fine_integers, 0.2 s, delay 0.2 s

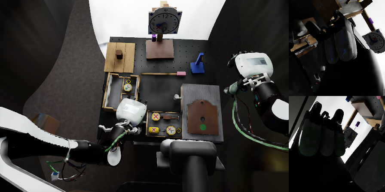R 438 -199 173, 26 52 -81, -97 14 -22, 72, tips 38 119 70, 41 24 82, 23 76 1, 39 72 -12, 53 71 -25. L 297 108 33, -3 -60 -80, 98 -19 11, 25, tips 33 -98 75, 36 -51 82, 15 -76 10, 30 -76 -4, 44 -76 -15. Camera 114 81 784, 36 2 -93, 6 -100 0
43845,-19880,17289,-17314,18675,2922,7248,3831,11884,6999,4133,2353,8151,2306,7575,52,3879,7222,-1175,5333,7114,-2489,29736,10834,3296,20272,16172,-5772,2512,3337,-9817,7516,3607,-5079,8207,1482,-7642,990,3047,-7620,-382,4391,-7635,-1476

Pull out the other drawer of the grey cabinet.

41560,-9231,10549,-18798,18948,4470,4586,3966,10842,6962,4281,3483,7989,2306,7575,52,3878,7221,-1175,5333,7114,-2489,31272,13114,8321,20012,16325,-5369,3174,3338,-9807,7514,3607,-5064,8213,1482,-7642,990,3047,-7620,-382,4391,-7635,-1476
